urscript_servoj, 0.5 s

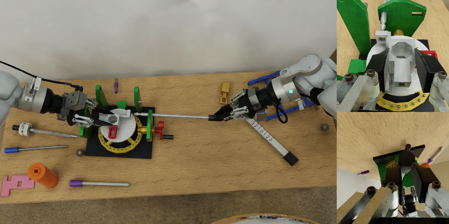R joints 13 46 -62 61 -126 3 63, 505 -123 322, -6 79 -60, -96 12 25, 18. L joints -19 -46 74 -47 -63 -28 76, 508 192 342, -12 -85 -52, -99 13 1, 34. Camera 129 45 1214, 41 -3 -91, -6 -100 0
servoj([0.2309, 0.7956, -1.0878, 1.0685, -2.2062, 0.0457, 1.1071]) # right
rq_move(208) # right
servoj([-0.3261, -0.7994, 1.2839, -0.8245, -1.1005, -0.4957, 1.3303]) # left
rq_move(166) # left

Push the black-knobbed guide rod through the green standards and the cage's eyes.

servoj([0.2307, 0.8041, -1.0859, 1.0796, -2.2017, 0.0554, 1.0917]) # right
rq_move(255) # right
rq_move(255) # left
